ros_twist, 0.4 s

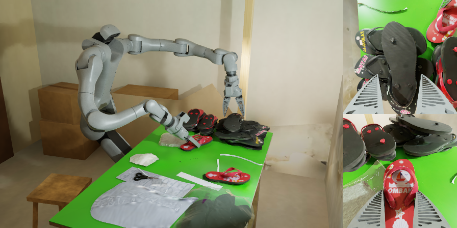R 467 66 25, 38 60 -71, 85 -53 0, 79. L 656 272 151, 13 0 -99, -99 3 -13, 103. Camera 965 -1667 859, -32 88 -34, 94 34 0

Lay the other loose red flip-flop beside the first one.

right_twist: {linear: {x: 0.005, y: -0.013, z: 0.013}, angular: {x: -0.01, y: -0.01, z: 0.00}}
right_gripper: {position: 0.038}
left_twist: {linear: {x: 0.000, y: 0.000, z: 0.000}, angular: {x: 0.00, y: 0.00, z: 0.00}}
left_gripper: {position: 0.104}
